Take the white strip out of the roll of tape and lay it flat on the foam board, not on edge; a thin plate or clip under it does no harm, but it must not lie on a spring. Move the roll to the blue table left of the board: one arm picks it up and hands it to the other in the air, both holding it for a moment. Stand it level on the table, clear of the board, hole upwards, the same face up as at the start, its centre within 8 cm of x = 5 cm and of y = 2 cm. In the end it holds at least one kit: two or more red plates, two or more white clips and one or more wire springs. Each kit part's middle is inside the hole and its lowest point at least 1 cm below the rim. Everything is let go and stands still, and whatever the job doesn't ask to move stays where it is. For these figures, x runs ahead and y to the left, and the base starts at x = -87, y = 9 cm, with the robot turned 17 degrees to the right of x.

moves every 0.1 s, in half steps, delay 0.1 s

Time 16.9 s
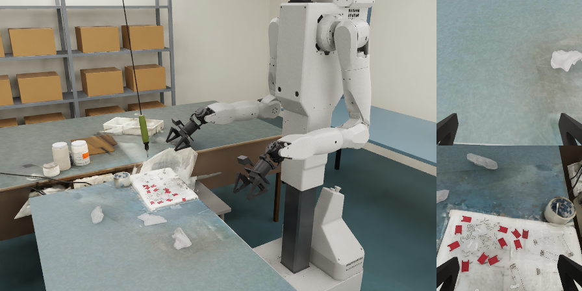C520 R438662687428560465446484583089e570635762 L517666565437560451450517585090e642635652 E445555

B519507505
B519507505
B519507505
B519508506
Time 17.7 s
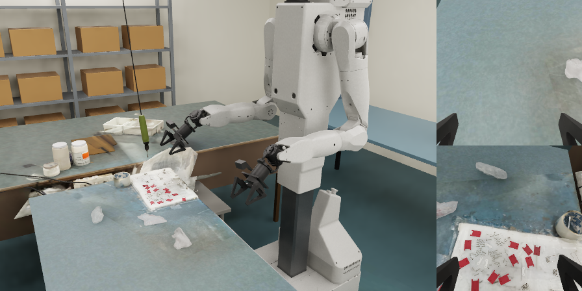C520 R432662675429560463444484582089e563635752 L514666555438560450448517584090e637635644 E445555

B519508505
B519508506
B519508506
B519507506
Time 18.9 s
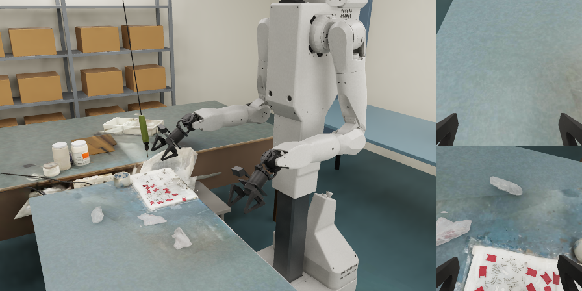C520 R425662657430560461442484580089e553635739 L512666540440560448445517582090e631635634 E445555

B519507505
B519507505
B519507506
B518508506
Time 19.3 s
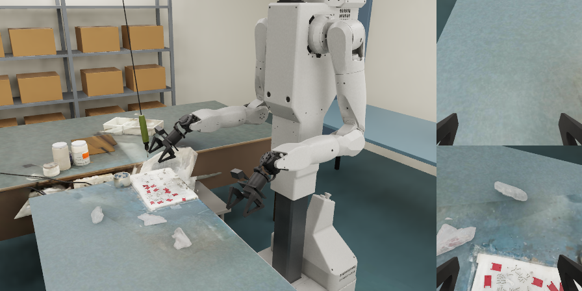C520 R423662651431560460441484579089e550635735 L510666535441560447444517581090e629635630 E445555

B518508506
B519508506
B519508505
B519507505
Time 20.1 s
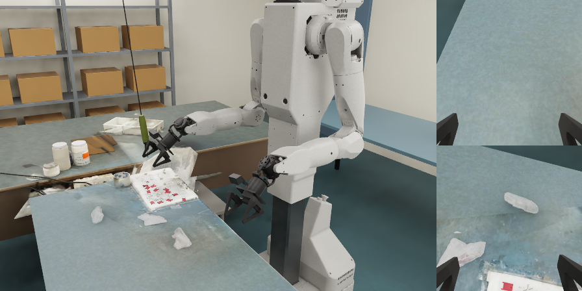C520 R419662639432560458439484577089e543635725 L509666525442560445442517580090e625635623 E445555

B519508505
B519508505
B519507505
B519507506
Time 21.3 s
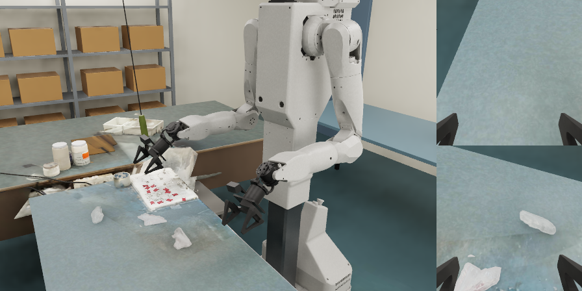C520 R413662620433560456436484575089e534635711 L507666509444560443440517578090e620635611 E445555

B519508506
B519508505
B519508505
B519508505
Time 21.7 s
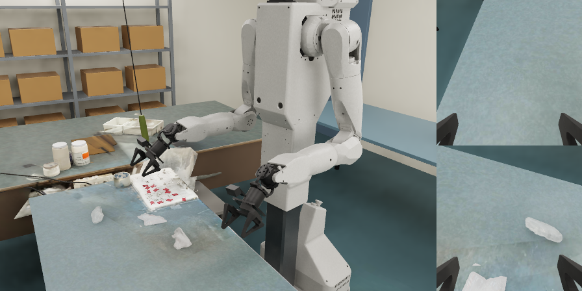C520 R411662613434560455435484574089e531635706 L507666504445560443439517577090e618635608 E445555

B519507506
B519507506
B519507506
B519507506
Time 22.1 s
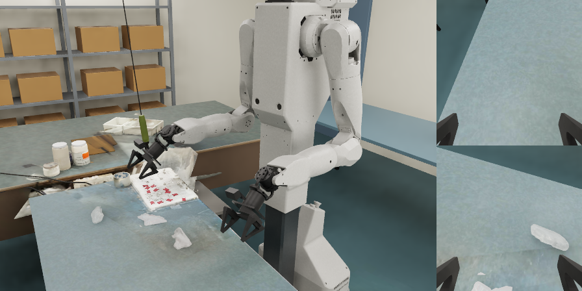C520 R409662607434560454434484574089e529635701 L506666499445560442438517576090e616635604 E445555

B519508505
B519508505
B519508506
B519508506
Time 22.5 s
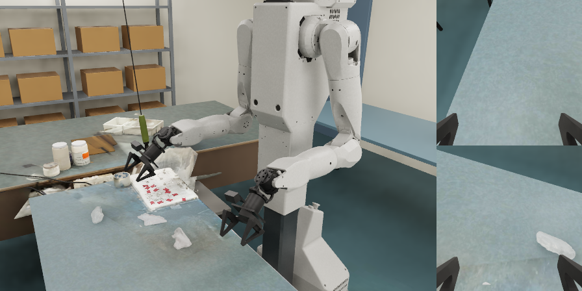C520 R407662600435560454433484573089e526635696 L506666493446560441437517576090e614635599 E445555

B519507506
B519507505
B519507505
B519507506
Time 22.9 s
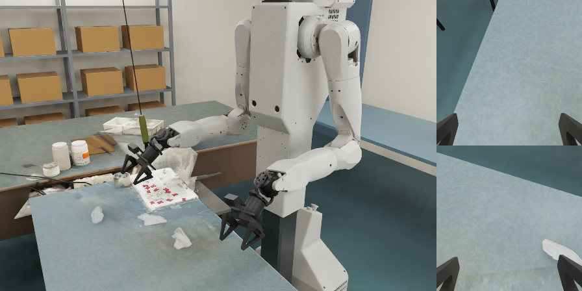C520 R406662594435560453433484572089e523635691 L506666488447560441436517575090e613635596 E445555

B519508506
B519508506
B519508505
B519507505
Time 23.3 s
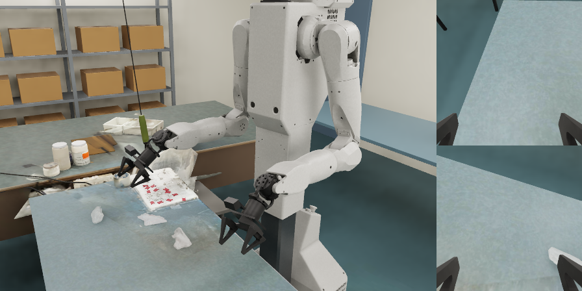C520 R405662588436560452432484571089e520635686 L505666483447560440435517574090e612635592 E445555

B519507505
B519507506
B519507506
B519508506
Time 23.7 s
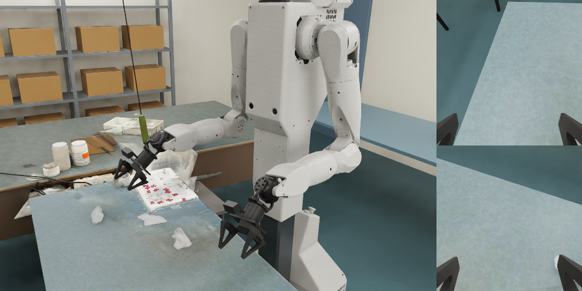C520 R403662582437560451431484571089e518635681 L505666478448560440434517573090e610635588 E445555

B519508506
B519508505
B519507505
B519507506
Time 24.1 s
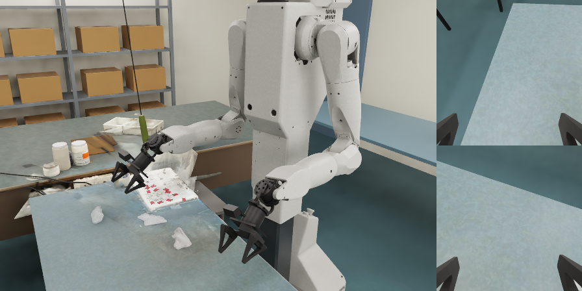C520 R402662574437560450430484570089e515635675 L505666472449560439433517573090e608635584 E445555

B519507506
B519507506
B519508506
B514506504
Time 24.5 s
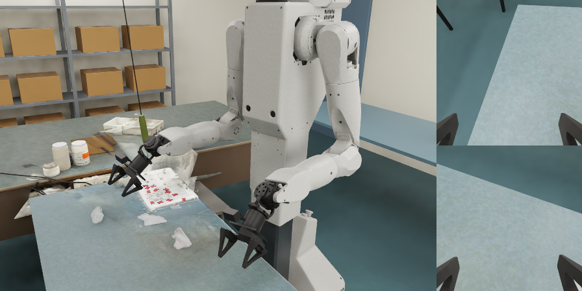C520 R400662569438560450429484569089e513635671 L505666468450560438432517572090e607635580 E445555

B510504502
B506502501
hold
hold
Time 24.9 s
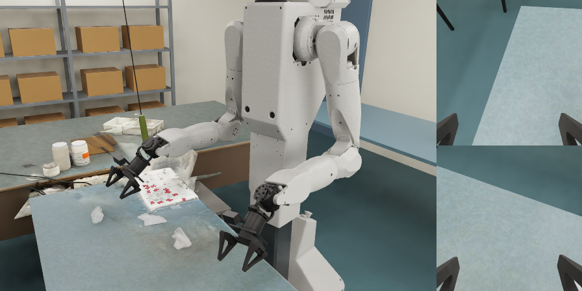C520 R400662565438560449429484568089e512635668 L505666465450560438432517571090e606635578 E445555

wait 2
R494498503e500500498
R475498519502504502500e493500495
R446496540507508505500e486498490
R416496563509512507500e479498485
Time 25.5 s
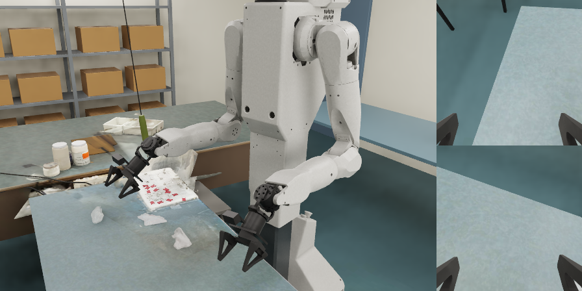C520 R397662568437560451430483569089e511635668 L505666465450560438432517571090e606635578 E445555

R397494583511514506500e472498480
R384494603515518506500e466496478
R379496624517520503500e463496474
R380500642516522499500e461494472
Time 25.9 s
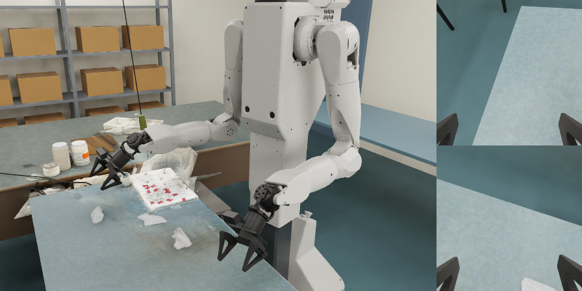C520 R375661587429561464439473574089e505634665 L505666465450560438432517571090e606635578 E445555

R386506660516526497500e458492471
R398514672517528493500e454490471
R416522681516528487500e454488469
R435530686513530483500e454488469
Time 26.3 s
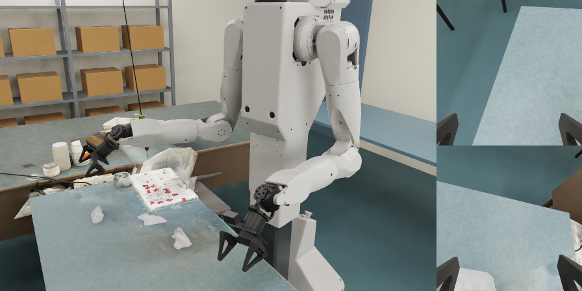C520 R352663622426566485452464580089e497633660 L505666465450560438432517571090e606635578 E445555

R457538686511532480500e456486471
R482552678506530477500e456486471
R504562664501528473500e461486472
R524572650499528470500e461484474
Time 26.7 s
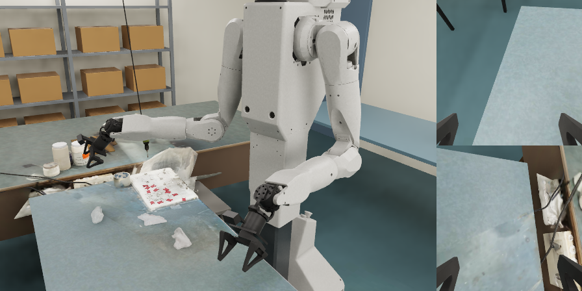C520 R344671662435576506465463586089e488630655 L505666465450560438432517571090e606635578 E445555

R541576629497528468500e463484474
R553576605493526471500e467484475
R560578579489522471500e472486476
R565576558487518472500e474486480
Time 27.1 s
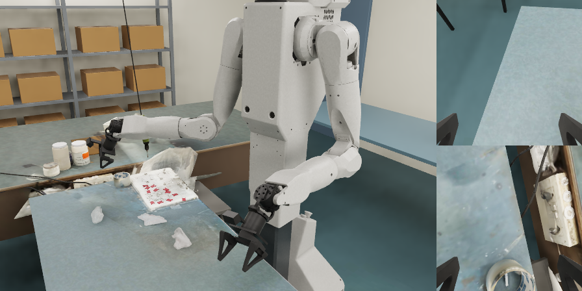C520 R353685691454587515475471592089e481627651 L505666465450560438432517571090e606635578 E445555

R564570542487516474500e479488483
R557558527488514480500e481490485
R547548514491512483500e485492486
R535536502492508487500e490492488
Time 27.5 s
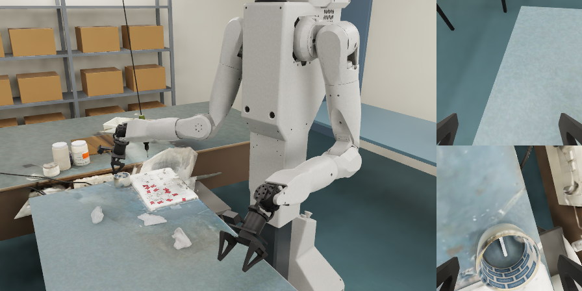C520 R365698701471595513482481597089e477626648 L505666465450560438432517571090e606635578 E445555

R522524496494504491500e493496493
R507508495e497498496
R503502495
hold
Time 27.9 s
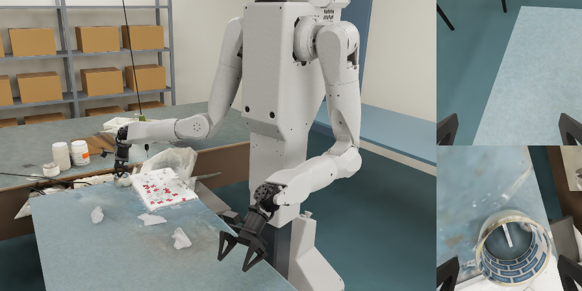C520 R369703702476596511484485597089e476625647 L505666465450560438432517571090e606635578 E445555

hold
hold
R502506502497496494460
R503510506494492489460
R502514512491488483460e464486527
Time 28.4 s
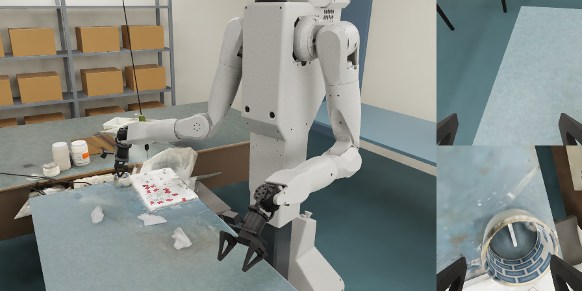C520 R369704698479598506480490597055e474624649 L505666465450560438432517571090e606635578 E445555

R501508532495488483465e455480532
R495508531493488485481
R491508516491484483494
R494512515494488487500
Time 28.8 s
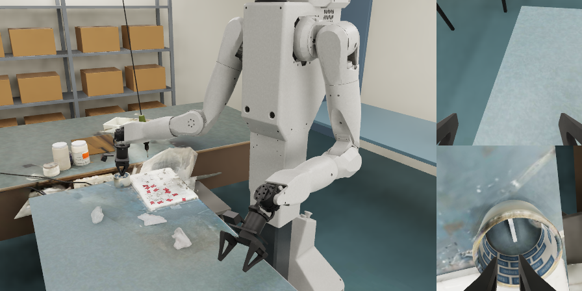C520 R371707702491600501472497596019e469622654 L505666464450560438432517571090e606635578 E445555

R497514519498492490500e460476517
R496520513501496492500e460474503
R496526501501500494500
R488522488499498496500
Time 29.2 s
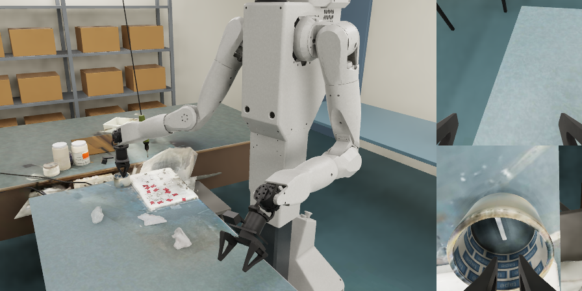C520 R372711707499600500468500595019e462618659 L505666465450560438432517571090e606635578 E445555

R493520495
R498522500
R495520505e476482502
R495520505e474480502
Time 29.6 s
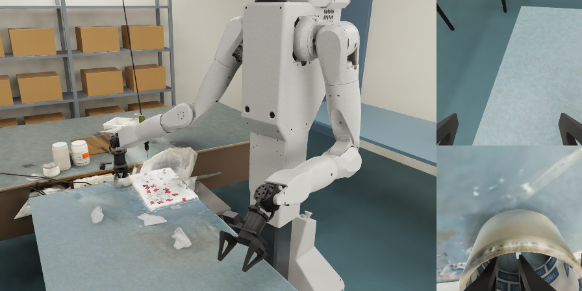C520 R372717704501600499467501594019e457615660 L505666465450560438432517571090e606635578 E445555

R492518503
R488510492498498502491
R493508497498500500492
R496508503500500500495
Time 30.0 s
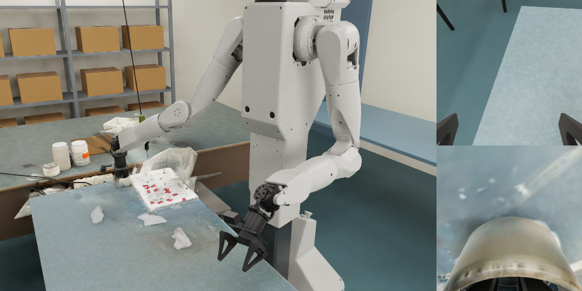C520 R371720704502600500467501594013e455613661 L505666465450560438432517571090e606635578 E445555

R497506505
R495500505500500502489
R496500503500500502489
R497500507
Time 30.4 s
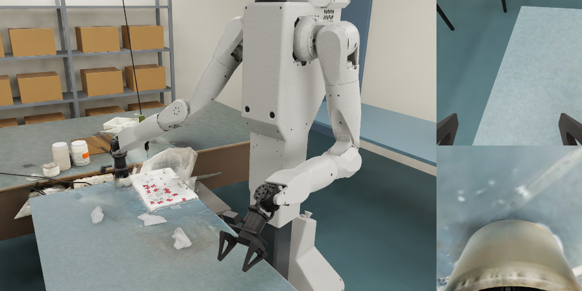C520 R371721704502600499467502595004e454612662 L505666465450560438432517571090e606635578 E445555

R497500505
R497500505
R499474506503500506497
R503446508503502508497
R507428503503504508497e539526434
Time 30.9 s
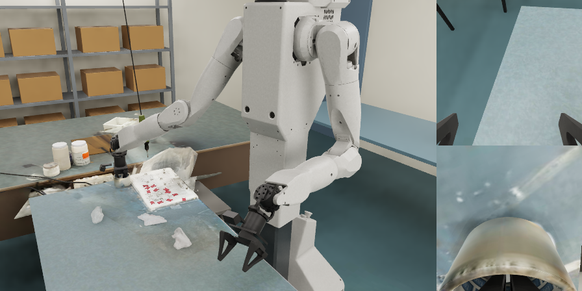C520 R369715705498600500468500595004e456614658 L505666465450560438432517571090e606635578 E445555

R512428500503506508497e534518435
R505438483504510511497
R494444463505512515497
R487466447507514517497
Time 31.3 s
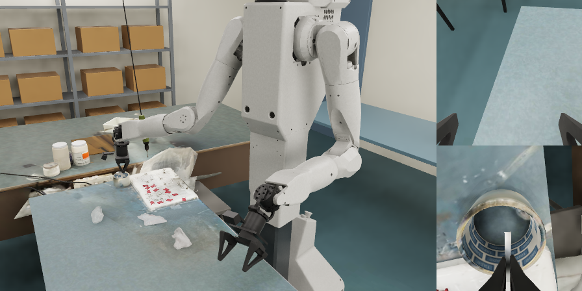C520 R372704706493600504473495596004e462617648 L505666465450560438432517571090e606635578 E445555

R484486444507516517497e499478413
R485496446502514514497e488470419
R488498451500510510497
R481492459502504510497
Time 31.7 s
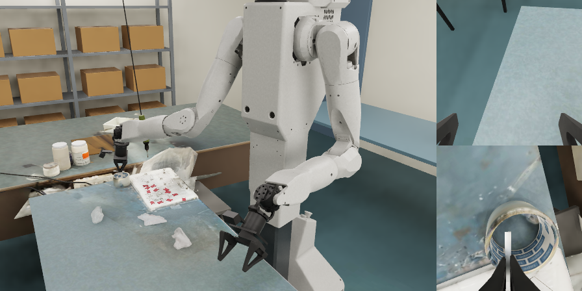C520 R370701698484598510485488598004e463615634 L505666465450560438432517571090e606635578 E445555

R487492474503506508497
R490494479503506508497e490478465
R495496485501506506497e488478468
R493496485501504506497
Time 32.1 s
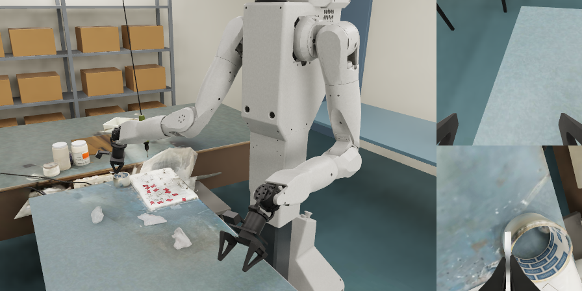C520 R368701694480597513490485598004e462612628 L505666465450560438432517571090e606635578 E445555

R485492474501502506497
R490494475501504506497
R495498485
R499500492
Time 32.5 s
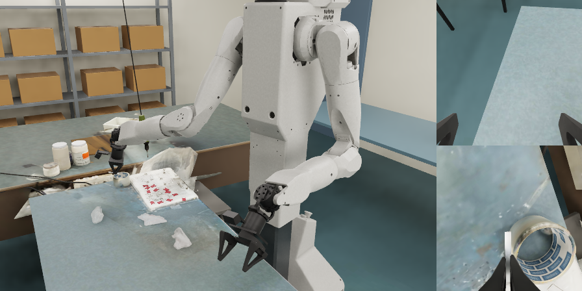C520 R366700691477596515492483598004e462610624 L505666465450560438432517571090e606635578 E445555

hold
hold
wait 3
R498498502e502502500
R497496507503500504497e504504501
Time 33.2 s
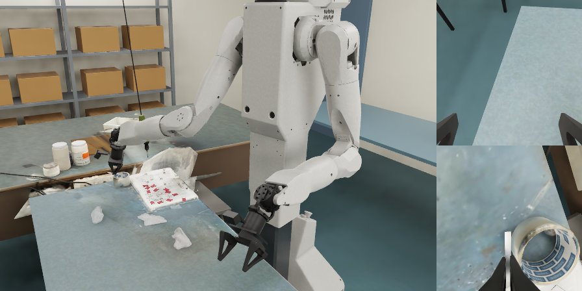C520 R366700690476596514493484598004e462610623 L505666465450560438432517571090e606635578 E445555

R496494513503502506497e509506503
R493490519505502507497e513512506
R494488525508502509497e518516511
R493486530508504511497e522520512
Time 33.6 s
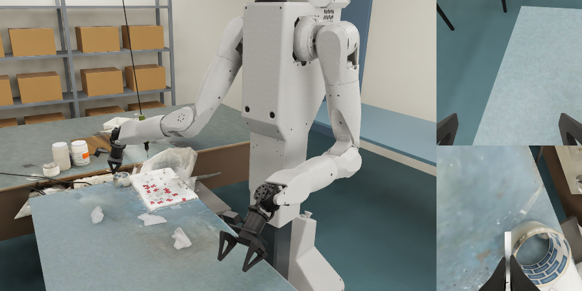C520 R364698692472595517496481598004e463611624 L505666465450560438432517571090e606635578 E445555

R494484534508504513497e525522514
R492480536511504514497e527524518
R492478538511506516497e532526519
R492476534511506516497e536528522
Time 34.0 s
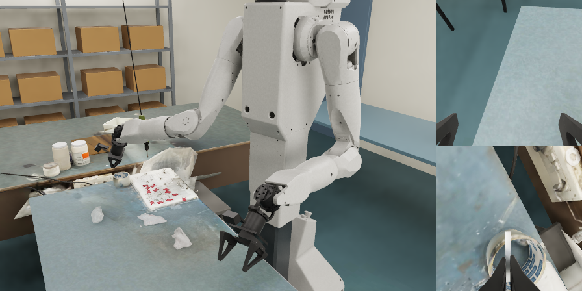C520 R361694699463590523502476597004e467615627 L505666465450560438432517571090e606635578 E445555

R493474532511504516497e539530526
R495472531509504517497e541532527
R497472529509506519497e546532529
R500472526509506519497e548532532
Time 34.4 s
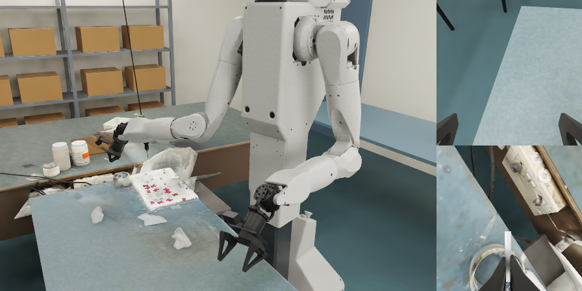C520 R358687704453583531510470595004e475620632 L505666465450560438432517571090e606635578 E445555

R503472518507506519497e552532534
R506474509505506517497e555530535
R509478505503504518497e555528537
R512482500501504516497e557526537
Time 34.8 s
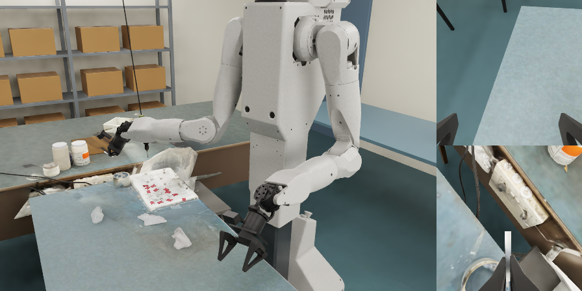C520 R357681707443574536519469593004e484626638 L505666465450560438432517571090e606635578 E445555

R517486495500506514497e559526538
R520490486498504513497e562524540
R525496479496502511497e562522540
R532502476495504509497e564518540
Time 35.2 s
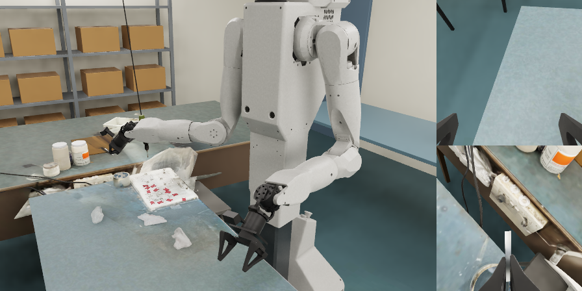C520 R359677703435567537527475593004e496631646 L505666465450560438432517571090e606635578 E445555

R538508473495504505497e566516541
R543514466490502504497e564514542
R547518466490502502497e564510542
R551522467490504500497e562508542
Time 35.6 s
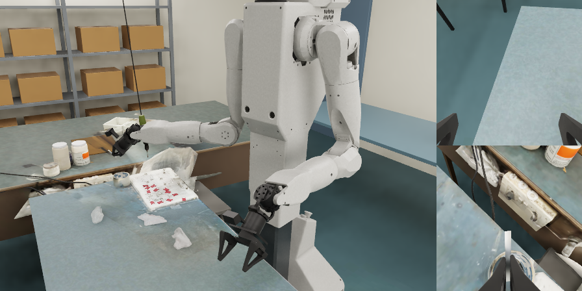C520 R366678696434566535531482593004e508634654 L505666465450560438432517571090e606635578 E445555

R554528462489502498497e562506540
R558532460489502496497e559504538
R562534461488502492497e557502537
R564534461486502492497e555500535
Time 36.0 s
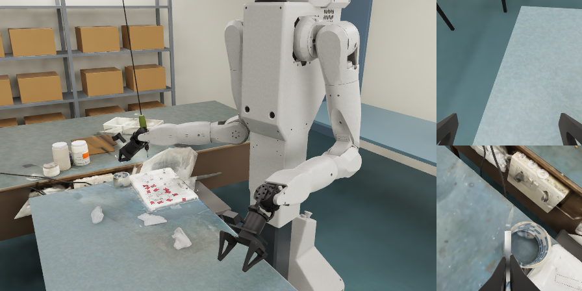C520 R375683689436570531533489594004e517635660 L505666465450560438432517571090e606635578 E445555

R565532463488502490497e552498534
R565534464488500490497e550496532
R563534465490500490497e546494529
R562532469492502489497e541494527
